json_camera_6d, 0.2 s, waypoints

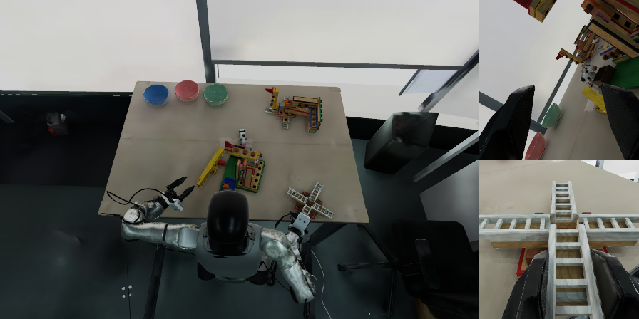R 280 229 1126, 53 -57 63, 83 49 -25, 31. L -204 98 1056, 77 -61 17, 41 69 59, 53. Camera 1139, 2 -48 -88
{"right": {"position": [0.280, 0.229, 1.126], "rotation": [0.168, -0.654, -0.737, 0.833, 0.494, -0.249], "gripper": 0.031}, "left": {"position": [-0.204, 0.098, 1.056], "rotation": [0.481, 0.389, -0.785, 0.410, 0.692, 0.594], "gripper": 0.053}}

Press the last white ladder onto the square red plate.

{"right": {"position": [0.280, 0.229, 1.128], "rotation": [0.169, -0.651, -0.740, 0.836, 0.493, -0.242], "gripper": 0.000}, "left": {"position": [-0.204, 0.097, 1.056], "rotation": [0.484, 0.382, -0.787, 0.412, 0.694, 0.591], "gripper": 0.054}}
